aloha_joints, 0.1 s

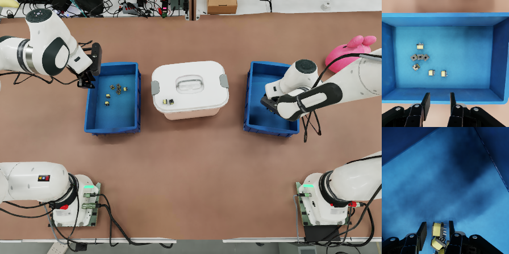R joints 7 9 14 -154 -6 163 -113, 376 -370 27, 0 0 -100, 63 78 0, 37. L joints 0 -16 -12 -146 -4 130 77, 418 439 212, -1 0 -100, -100 -6 1, 34. Camera -87 23 1040, 35 0 -94, 0 -100 -1
[-0.008, -0.283, -0.218, -2.550, -0.065, 2.277, 1.348, 0.38, 0.119, 0.153, 0.250, -2.693, -0.100, 2.849, -1.979, 0.41]

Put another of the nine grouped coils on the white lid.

[-0.008, -0.283, -0.218, -2.550, -0.065, 2.277, 1.348, 0.37, 0.119, 0.153, 0.250, -2.693, -0.102, 2.850, -1.977, 0.00]
